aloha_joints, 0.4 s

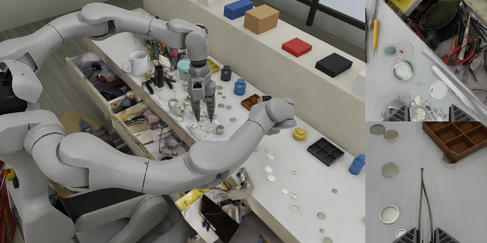R joints 7 -43 -76 -62 36 -39 56, 710 -179 57, 31 48 -82, 85 -53 1, 15. L joints -30 16 104 -70 -19 7 -75, 572 -34 95, 3 -16 -99, -72 68 -13, 40. Camera -51 -752 999, 42 58 -70, 81 -59 0
[-0.518, 0.282, 1.808, -1.221, -0.326, 0.118, -1.307, 0.34, 0.123, -0.749, -1.328, -1.075, 0.635, -0.675, 0.971, 0.13]

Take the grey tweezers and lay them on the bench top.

[-0.568, -0.063, 1.969, -0.996, -0.219, -0.164, -1.285, 0.35, 0.074, -0.687, -1.315, -0.933, 0.645, -0.632, 0.923, 0.00]
